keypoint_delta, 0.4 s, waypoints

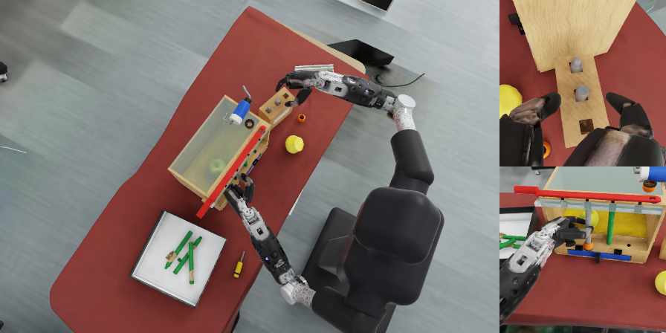R 115 1229 545, -59 77 -25, -53 -13 84, 49, tips 19 4 142, 22 76 147, 4 36 87, -12 31 84, -31 30 83. L -37 1262 273, 4 12 99, -99 17 2, 14, tips 14 25 139, 12 63 144, 15 37 84, 30 31 80, 47 27 75. Camera 1409, 0 97 23, 100 0 0

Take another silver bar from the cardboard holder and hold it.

R500501500503500494496499507t500500500i500500500 L488507507512470501484482502t500500500i500500500
